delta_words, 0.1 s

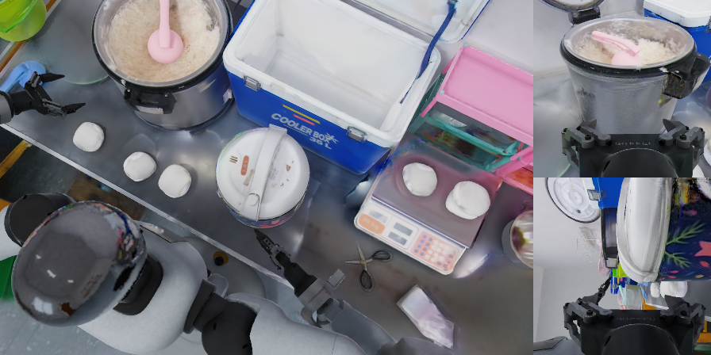R -26 1173 166, -68 4 73, 3 100 -3, 102. L -508 1110 539, 64 58 51, 63 -1 -78, 102. Camera 1397, 0 97 26, 100 0 0

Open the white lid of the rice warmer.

R left 4 up 1 away 5 tipaway 0
